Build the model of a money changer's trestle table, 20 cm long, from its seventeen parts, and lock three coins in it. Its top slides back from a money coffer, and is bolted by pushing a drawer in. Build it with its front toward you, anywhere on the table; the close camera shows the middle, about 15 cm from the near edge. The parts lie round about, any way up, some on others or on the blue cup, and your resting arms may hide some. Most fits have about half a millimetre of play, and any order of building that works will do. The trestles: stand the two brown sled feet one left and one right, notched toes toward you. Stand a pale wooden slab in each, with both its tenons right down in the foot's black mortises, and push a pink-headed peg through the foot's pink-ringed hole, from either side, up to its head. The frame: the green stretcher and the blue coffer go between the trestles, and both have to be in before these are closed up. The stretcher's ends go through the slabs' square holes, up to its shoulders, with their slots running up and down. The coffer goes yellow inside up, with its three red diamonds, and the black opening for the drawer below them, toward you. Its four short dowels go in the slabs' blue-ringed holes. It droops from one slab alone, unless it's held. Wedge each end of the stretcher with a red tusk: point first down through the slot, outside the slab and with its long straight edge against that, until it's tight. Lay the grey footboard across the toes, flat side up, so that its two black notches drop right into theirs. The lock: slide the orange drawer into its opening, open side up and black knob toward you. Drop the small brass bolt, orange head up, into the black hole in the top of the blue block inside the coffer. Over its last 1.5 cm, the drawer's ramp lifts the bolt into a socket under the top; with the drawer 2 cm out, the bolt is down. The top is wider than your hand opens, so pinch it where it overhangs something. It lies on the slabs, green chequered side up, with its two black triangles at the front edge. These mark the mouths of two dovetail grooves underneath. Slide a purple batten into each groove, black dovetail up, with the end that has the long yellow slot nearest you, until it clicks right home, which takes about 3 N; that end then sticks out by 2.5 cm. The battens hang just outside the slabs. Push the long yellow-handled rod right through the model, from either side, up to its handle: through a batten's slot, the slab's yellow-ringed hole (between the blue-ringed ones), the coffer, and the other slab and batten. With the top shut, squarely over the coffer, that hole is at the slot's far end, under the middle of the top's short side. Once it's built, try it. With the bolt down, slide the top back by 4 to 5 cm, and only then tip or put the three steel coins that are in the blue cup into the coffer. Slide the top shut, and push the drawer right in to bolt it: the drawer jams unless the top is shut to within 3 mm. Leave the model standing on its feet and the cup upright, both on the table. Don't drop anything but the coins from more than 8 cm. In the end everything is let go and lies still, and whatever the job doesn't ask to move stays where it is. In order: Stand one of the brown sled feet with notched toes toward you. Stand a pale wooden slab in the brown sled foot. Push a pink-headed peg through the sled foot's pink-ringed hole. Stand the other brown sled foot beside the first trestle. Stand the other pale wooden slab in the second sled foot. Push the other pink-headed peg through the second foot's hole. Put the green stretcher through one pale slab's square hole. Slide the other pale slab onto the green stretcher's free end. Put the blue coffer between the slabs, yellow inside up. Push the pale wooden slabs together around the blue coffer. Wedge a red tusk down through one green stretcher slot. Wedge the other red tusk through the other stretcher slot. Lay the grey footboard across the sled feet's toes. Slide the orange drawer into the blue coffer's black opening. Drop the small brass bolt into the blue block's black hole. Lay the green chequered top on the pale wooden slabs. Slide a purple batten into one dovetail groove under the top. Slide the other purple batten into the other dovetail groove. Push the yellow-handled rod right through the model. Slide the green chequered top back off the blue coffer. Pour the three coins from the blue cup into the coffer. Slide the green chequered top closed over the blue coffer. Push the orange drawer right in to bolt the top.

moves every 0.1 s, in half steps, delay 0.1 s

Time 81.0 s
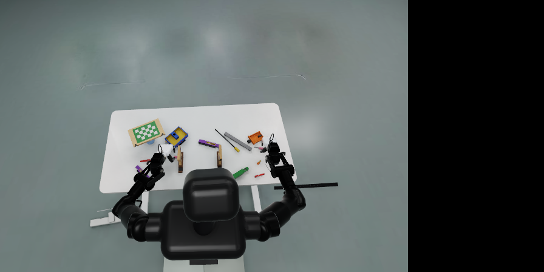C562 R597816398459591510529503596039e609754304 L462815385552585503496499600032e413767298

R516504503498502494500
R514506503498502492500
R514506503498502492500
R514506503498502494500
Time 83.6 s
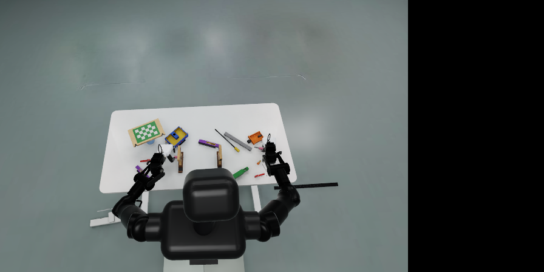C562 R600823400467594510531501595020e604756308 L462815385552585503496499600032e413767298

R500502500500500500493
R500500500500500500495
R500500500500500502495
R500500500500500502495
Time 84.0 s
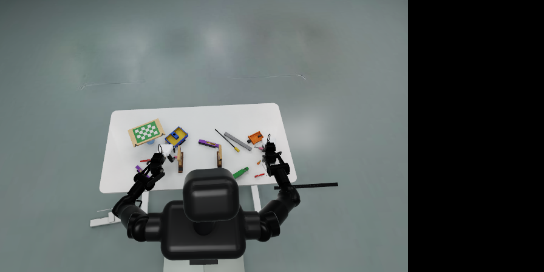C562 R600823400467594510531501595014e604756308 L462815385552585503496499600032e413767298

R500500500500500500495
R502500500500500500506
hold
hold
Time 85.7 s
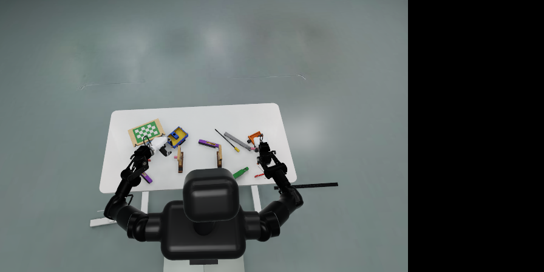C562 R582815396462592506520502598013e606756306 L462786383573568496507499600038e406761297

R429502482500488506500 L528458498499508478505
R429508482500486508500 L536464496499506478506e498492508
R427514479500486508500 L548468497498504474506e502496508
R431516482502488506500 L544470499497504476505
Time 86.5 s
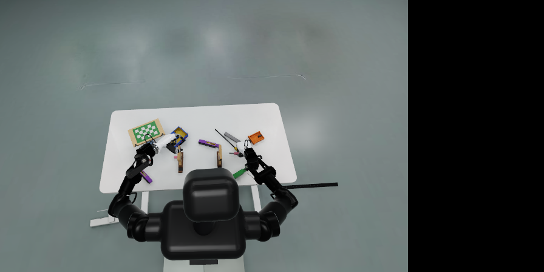C562 R556820389453588500503502600013e601762305 L482775382591539490511500599046e411764300

R455514487502494504500 L575514493497496484506
R461514490500494504500 L577518491497496486505
R472510492 L548510495499498490500e520512501
R490504497 L546514495498498492500e518510501
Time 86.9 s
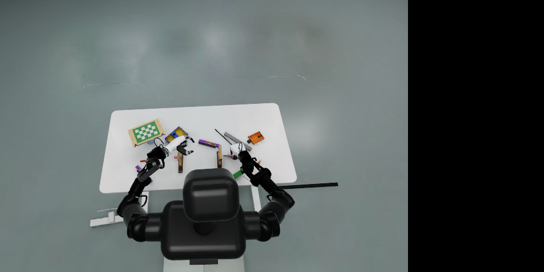C562 R549823387451587498499502600013e599764305 L495778380595530491509501600050e419770300

L552526501500494494500
L566532496498494492500
L544520495498496494500
L542524497498496496500
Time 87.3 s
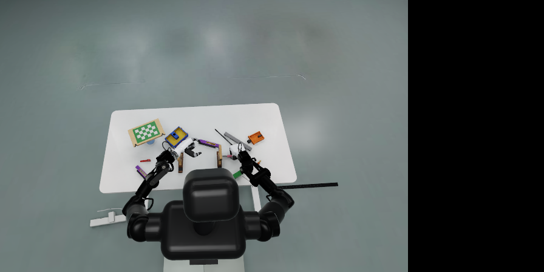C562 R549823387451587498499502600013e598765305 L505782380596527495505501600050e424773299

Re495510492 L548538499500494498500e522508503
Re493512492 L561546494500496496500e526506506
R498502496 L534524502
L532528502500496498500
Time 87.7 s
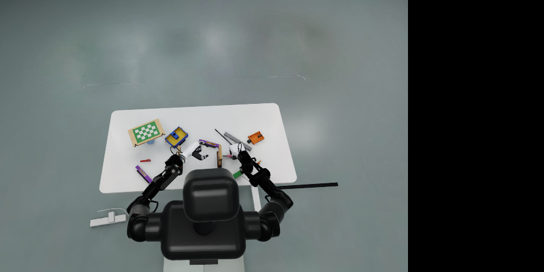C562 R549823387451587498499502600013e598766305 L514790380597526498502501600050e429774300

L538538502
L540542496498498498500e517498513
L532532498e507494518
L514516507
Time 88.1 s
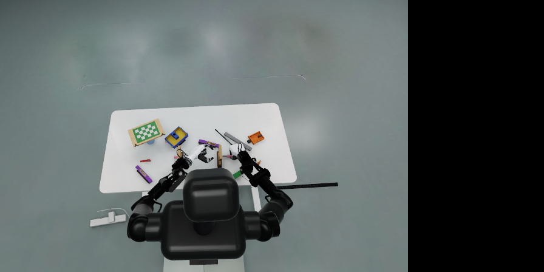C562 R548823387451587498499502600013e598766305 L521798380597525500500501600050e433775301

L512514505502498500500
L514516501
L514516499e499492516
L510514499e493488520
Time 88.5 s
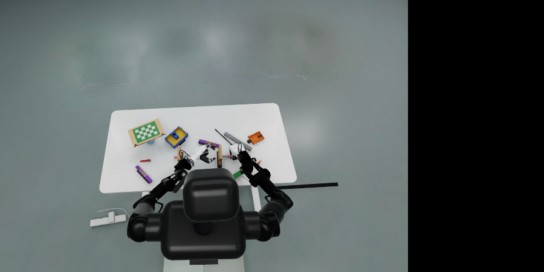C562 R548823387451587498499502600013e597766304 L524802379597524500499501600050e434775302

Re494508494 L502506508
Re492510494 L504508506
R496502500 L508510500
L508508500e499492514
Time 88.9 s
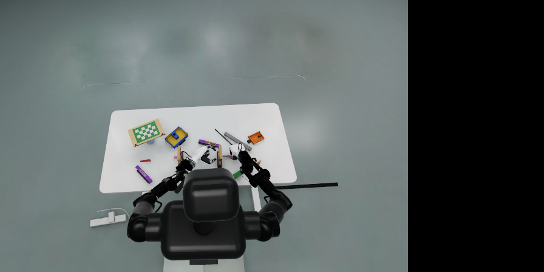C562 R549823387451587498499502600013e597767304 L524804380597525501499500600050e434773305

L508506500e495488518
L500500508
L498498506
hold
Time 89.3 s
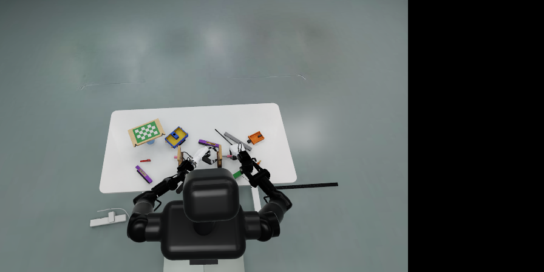C562 R549823387451587498499502600013e597767304 L526805380597525501499500600050e434772306

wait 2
L510502501
L518504501
L522502499
L514500499
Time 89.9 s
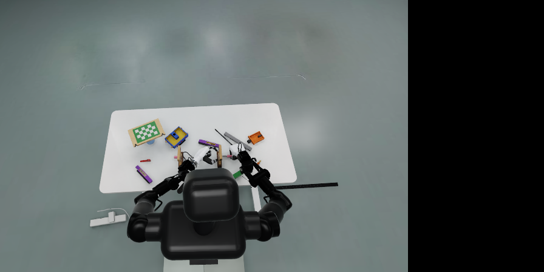C562 R549823387451587498499502600013e597767304 L528805380597525501499500600050e436772307

L512500499e501490516
L512502501e501488520
L508498506
L510500503
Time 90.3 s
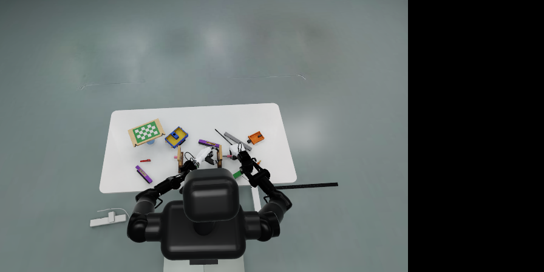C562 R549823387451587498499502600013e597767304 L530806380597525501499500600050e437771309

L514502499500498500500
L510500501
L506500498500500500460e499490514
L502500500500500500460e495490514
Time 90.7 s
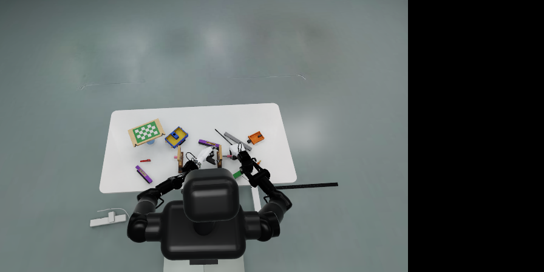C562 R549823387451587498499502600013e597767304 L532806380597525502498501600043e438771310

L498498506502500500462
L498498504500500500462
L500498502500500500462
hold
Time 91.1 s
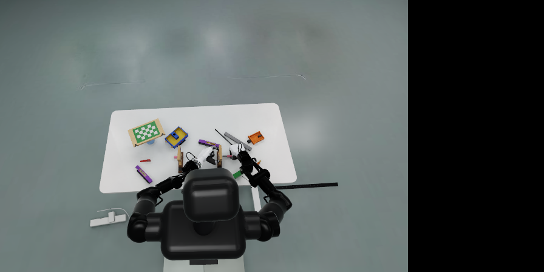C562 R549823387451587498499502600013e596767304 L531806380597525502498500600043e438770311

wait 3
R494500500500498500500
R490498499
R494500500
hold
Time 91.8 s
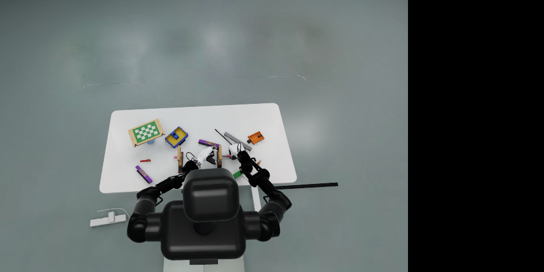C562 R547823387451587498498502600013e596768304 L531806380597525502498500600043e438770311

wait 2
R498500500
hold
R498502500
R498502498
hold
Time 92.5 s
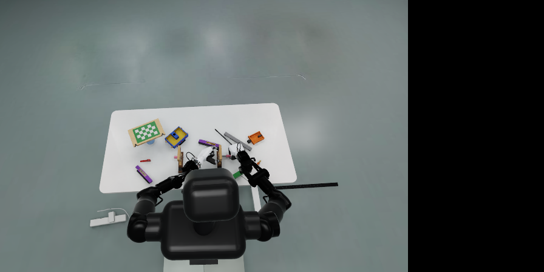C562 R547823387451587498498502600013e596768304 L531806380597525502498500600043e438770311

R498498498
R496498498
R496498500
hold
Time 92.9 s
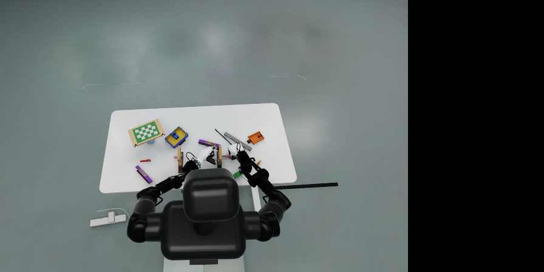C562 R546823387451587498498502600013e596768304 L531806380597525502498500600043e438770311

R498500502
R498502500
R496502498
R494500500
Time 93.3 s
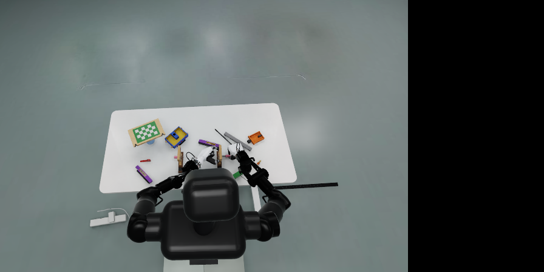C562 R546823387451587498498502600013e595768305 L531806380597525502498500600043e438770311

R492500500
R494500500e492510494
Re494508494
hold
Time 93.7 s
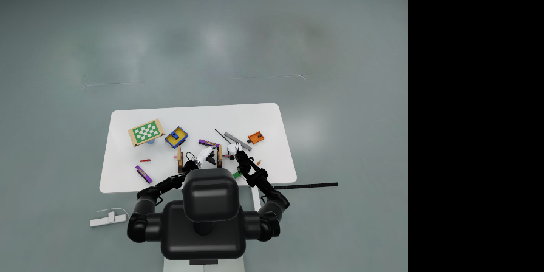C562 R545823387451587498498502600013e594769305 L531806380597525502498500600043e438770311

hold
R496500498
R492500498
R488500499
R484500499
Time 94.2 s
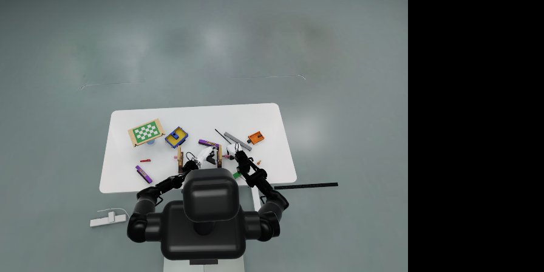C562 R544823387451587498498502600013e593769305 L531806380597525502498500600043e438770311

R484500499
R484500499
R488500499
R488500499
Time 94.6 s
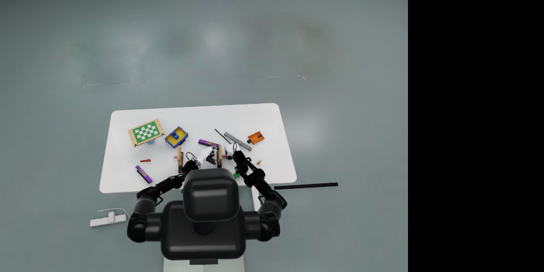C562 R541823387451587498498502600013e592770305 L531806380597525502498500600043e438770311

R494500500
hold
hold
hold
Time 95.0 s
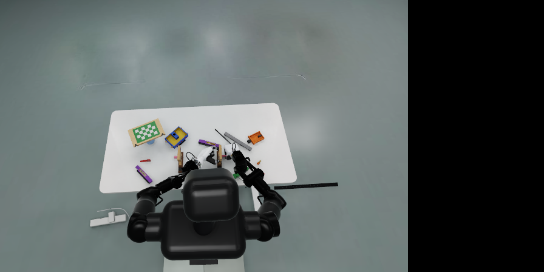C562 R540822387451587498498502600013e591770305 L531806380597525502498500600043e438770311

R496500500
R494500500
R492500500
R492500500
R494500498
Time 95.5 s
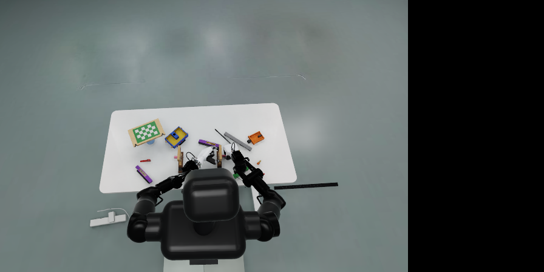C562 R539822387451587498498502600013e590771306 L531806380597525502498500600043e438770311

hold
hold
hold
hold
R498500500500498502527
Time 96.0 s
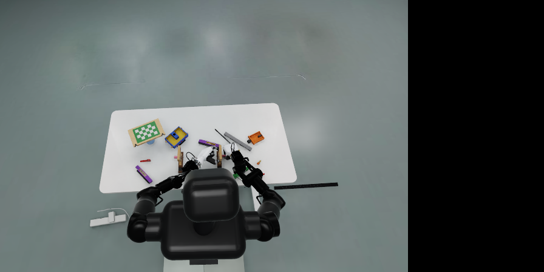C562 R539822387451587498499502600013e590771306 L531806380597525502498500600043e438770311

R498500500500498502527
R500500500500500500515
R506500500500502500505
R504500500
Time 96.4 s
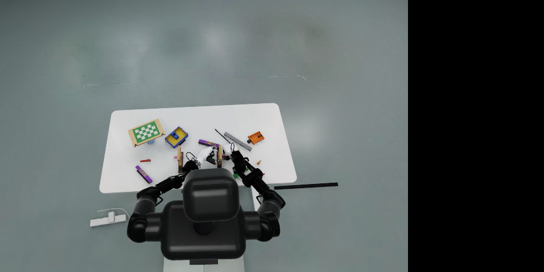C562 R538822387450587497498502600029e590771306 L531806380597525502498500600043e438770311

R504500502
R504500502
R504500502 L500500500500500500535
R504500502 L500500500500500500535
R504500502 L500500500500500500523
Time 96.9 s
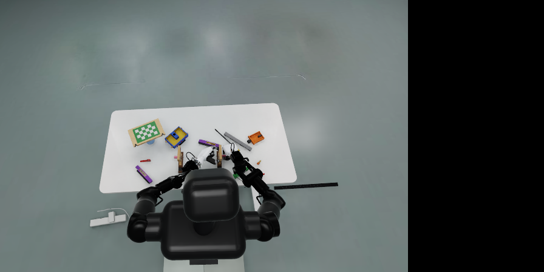C562 R538822387450587497498502600029e590771306 L532806380597525502498500600063e438770311

R504500502 L500502500500500500506
R504500502
hold
hold
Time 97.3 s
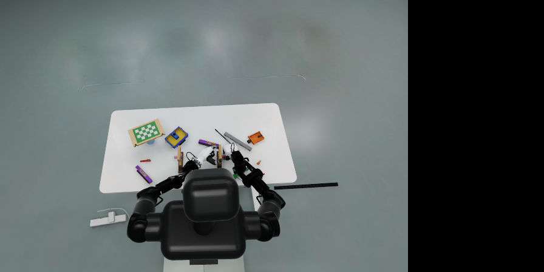C562 R538823387450587497498502600029e590771305 L532806380597525502498500600066e437770311

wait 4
R504494500 L492498500
R506490500 L484496499
R512476501 L464488498500500502500
R518464499 L448480499500502506500
R520464493502494500505 L438468500503504512500e433466514
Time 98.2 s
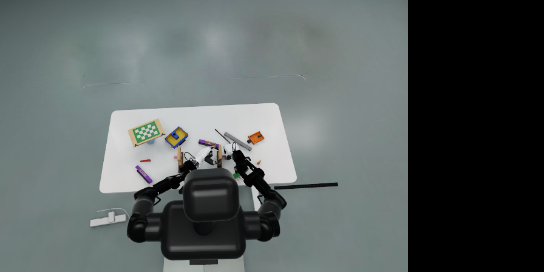C562 R541818387450587497498502600029e593769305 L526804379597526501499500600066e432768311

R519472485500488502505 L434460498507508518500e429454518
R517480483498488504500 L440452504509508519500
R517484477498484504505 L438454502507508518500
R516488469498478506505 L438454500507508518500
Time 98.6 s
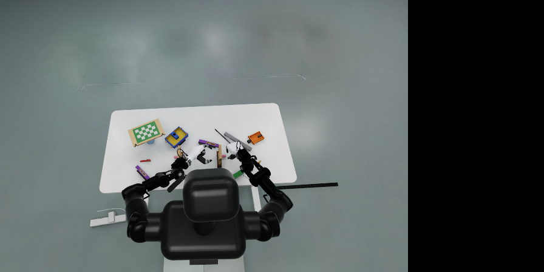C562 R544813384448585492488502599031e599765303 L515796378593538496505497600066e419760313

R518490467496478506500 L436452500509508521500
R518494465496478506506 L434454498509510521500
R516496465498476506506 L432454498509510521500
R518498465498476504505 L430456500507510522500
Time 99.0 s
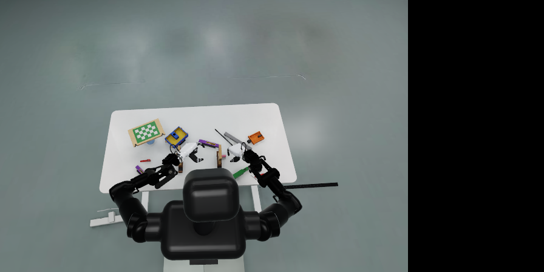C562 R546811377445582481471503596034e607760301 L503788376586550491513494599066e409750313

R518502465496478504506 L430458500509510523500
R518504465496478506505 L428460500511510523500
R518506467496478506500 L430464498509510523500
R518512467496478506505 L430468498509510523500e463436484
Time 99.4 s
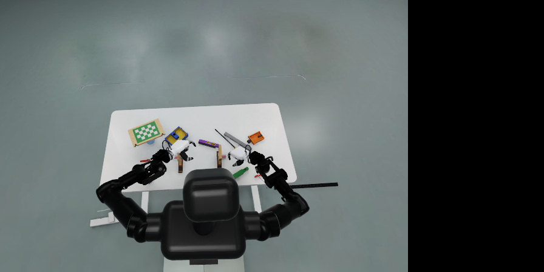C562 R549811370446578470455503589036e611755298 L490782375576564487523492597066e400739310

R518514465496476506505 L428472498509510525500
R516512467496478506500 L430474500509508523500
R516514469496478506500 L430480498509508523500
R516520465496476506500 L426486495509510525500
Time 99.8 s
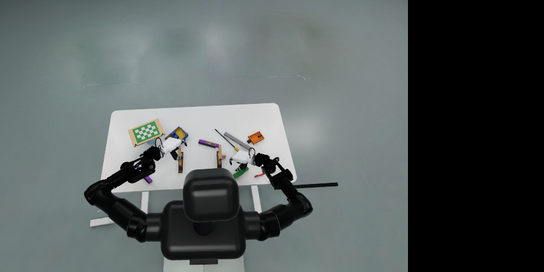C562 R552813363448575458440503580038e614752298 L476778373564575486531492595066e394729306

R516518469496480506500 L432488496507510522500
R511516477498484504500e503482512 L432496496507510522500
R509514481498484504500e503480516 L426502495509510525500
R511510483498486502500 L432502496507508522500
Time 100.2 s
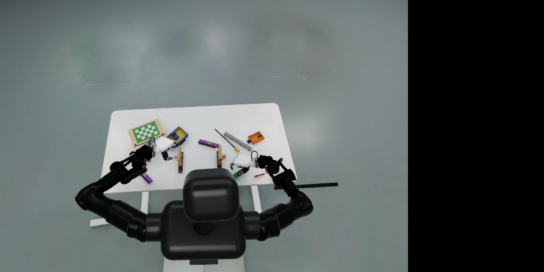C562 R554817357452572450429502571038e614750299 L463778372550585485541492591066e391723300

R506506492500494502500 L432506496507508520500
R504504496 L428510496507510522500
R502504496 L432512494507508522500
R502504496e503484510 L436514494507506520500
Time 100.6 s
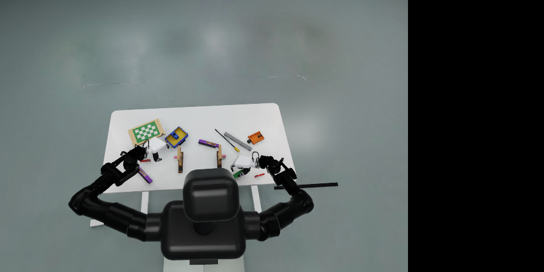C562 R554817356452571449427500569038e614747301 L449780371535593486548495587066e388718295

R502504498e503480512 L442514492505506518500
R502504498 L448514495503506516500
R502504498 L460510498503506512500
R502504498 L474506498502502508500
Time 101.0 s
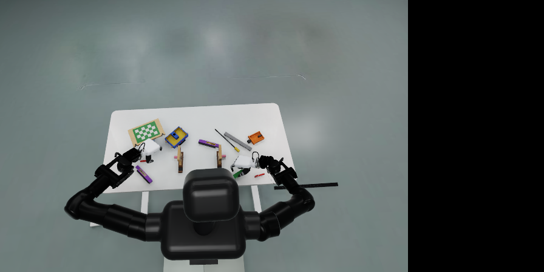C562 R554817356452571449427500568038e615745302 L440783370523596488553498585066e387716292

R502504498 L478506497502502506500
R502504498 L478508497502502506500
R502504498e501484510 L478506497502502506500
R502504498e501482512 L484504499
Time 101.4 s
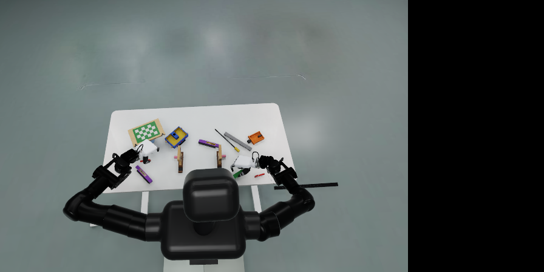C562 R554817357451571449428500569038e615745303 L436784369519597488555499584066e387715290

R502504498 L486504499502502504500
R502504498 L486504499
R502504498 L486504497502500504500
R502504498 L486504499502500506500
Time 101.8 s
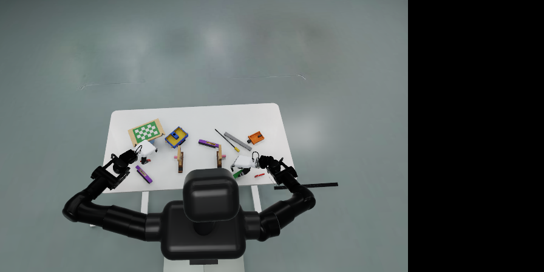C562 R554817357452571449427500569038e615743304 L433785369517598489556499583066e387715290

R502504498 L492502498
R502504498e500488508
R502504498e500488508
R502504496
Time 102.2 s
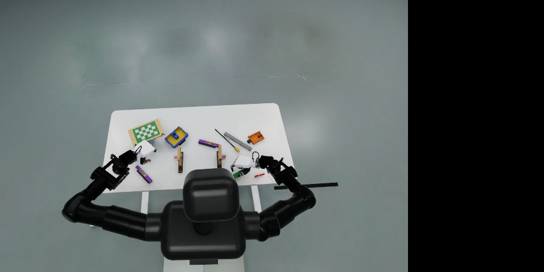C562 R554817357452571449427500569038e615742304 L432785369515598490556500583066e387714289

R502504496
R502504498
R502504498
R502504498
R502504498
R502504498
R502504498
R502504498
R502504498
R502504498
R499510490498500498500
R497516484
R495520480496500496500
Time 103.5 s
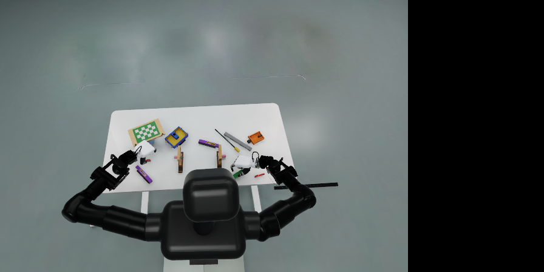C562 R554817357452572450428500569038e615741304 L432785369515598490556500583066e387714289

R493524476494500498500
R492528473494498498500
R488532471494496498500e496502506
R486536467494496498500e496504508
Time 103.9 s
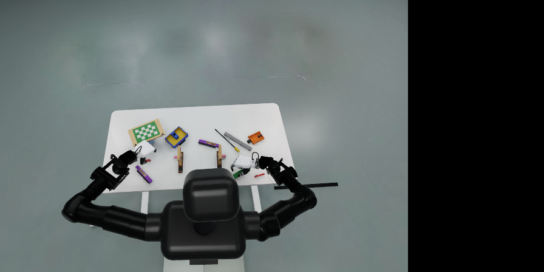C562 R554817357451572451429500570038e615741304 L432785369515598490556500583066e387714289

R484538467494496498500
R484538467492496500460
R486538467492496500460
R488532475494496500486
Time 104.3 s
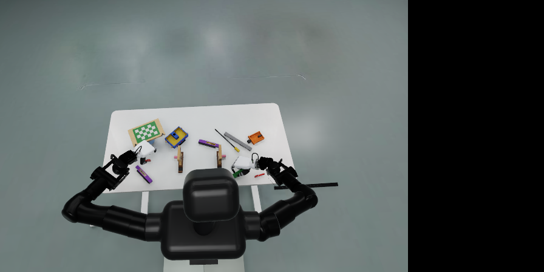C562 R553818355452572450428500569000e615740304 L432785369515598490556500583066e387714289

R492528473494498498500e494512504
R493518478494498498500
R497516476494498498500
R500514474492496498500
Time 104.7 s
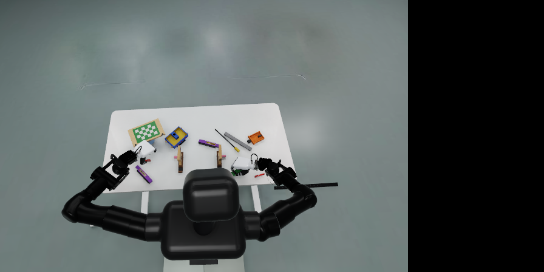C562 R553819355452573451429499570000e615740305 L432785369515598490556500583066e387714289

R499512476492496498500
R499512476494496498500
R499512480494498498500
R499512480494498500500e494510504
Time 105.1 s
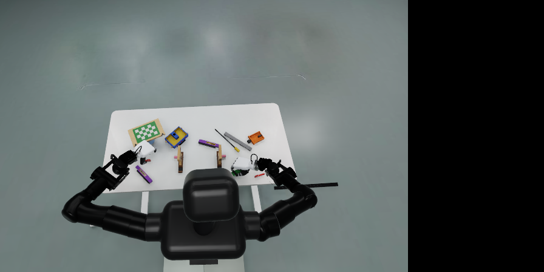C562 R553819355452572451428500570000e615740304 L432785369515598490556500583066e387714289

R499512480494498500500e494510504
R497512482494498500500e494510504
R497512482494498498500e494510506
R497512482494496498500
